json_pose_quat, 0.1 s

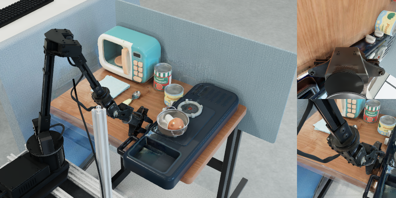R 294 -122 29, 69 -23 -69, 71 4 70, 26. Camera -431 -683 841, 63 48 -61, 61 -79 1
{"arm": {"position": [0.294, -0.122, 0.029], "rotation": [0.348, 0.666, 0.633, 0.186], "gripper": 0.026}}

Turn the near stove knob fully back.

{"arm": {"position": [0.300, -0.122, 0.036], "rotation": [0.340, 0.664, 0.645, 0.167], "gripper": 0.016}}
